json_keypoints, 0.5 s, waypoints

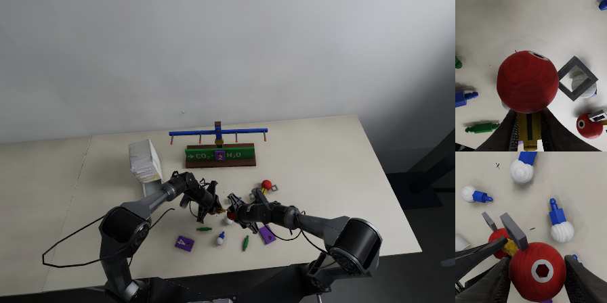R 226 -51 102, 32 47 -82, -68 -49 -54, 45. L 263 11 75, -13 -45 -89, 92 -40 6, 19. Camera -87 -25 983, 56 -3 -83, -9 -100 -3
{"right": {"points": [187.7, -108.1, 200.3, 248.0, -35.5, 119.4, 203.5, -67.2, 84.0]}, "left": {"points": [278.3, 64.1, 181.0, 280.4, 2.9, 75.9, 244.6, 18.3, 73.5]}}

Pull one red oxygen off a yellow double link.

{"right": {"points": [186.9, -111.4, 202.3, 231.4, -50.0, 108.7, 217.7, -59.7, 97.9]}, "left": {"points": [281.4, 66.9, 174.7, 273.4, 11.5, 68.1, 255.2, 19.6, 67.2]}}
